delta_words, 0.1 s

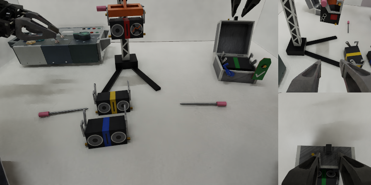R 357 147 654, 4 97 25, 99 -1 -14, 26. L -229 138 443, 92 36 15, 15 0 -99, 29. Camera 315, -1 61 79, 100 2 0

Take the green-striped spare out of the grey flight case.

R left 5 up 16 near 23 ccw 11 tipright 1 open 10 L right 0 open 1
